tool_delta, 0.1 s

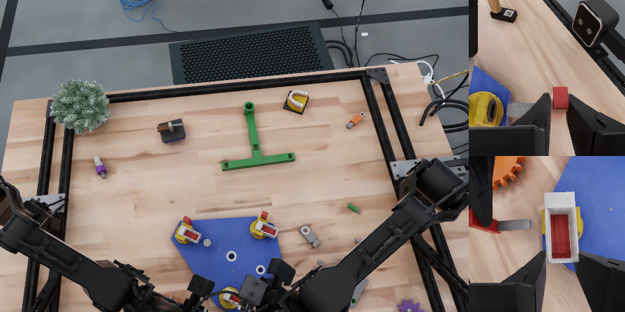R 15 804 24, -53 85 7, 42 19 89, 22. L -64 814 -30, 64 72 -28, -41 0 -91, 10. Camera 884, -1 91 41, 100 2 0

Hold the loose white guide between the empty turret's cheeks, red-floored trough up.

R498501504500500501489 L500500500500500500490
